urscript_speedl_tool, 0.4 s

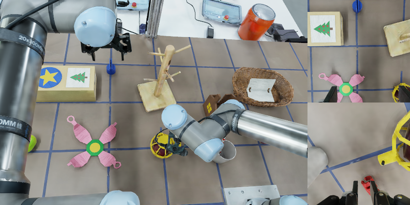R 268 849 342, 41 90 16, -86 32 39, 21. L -71 568 489, 4 100 5, 99 -5 10, 88. Camera 954, 12 86 50, 99 -14 0

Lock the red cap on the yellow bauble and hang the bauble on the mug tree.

speedl(in_tool([-0.072, 0.022, 0.062, 0.12, 0.12, -0.70]), a=5) # right
rq_move(192) # right
speedl(in_tool([0.000, 0.000, 0.000, 0.00, 0.00, 0.00]), a=5) # left
rq_move(0) # left
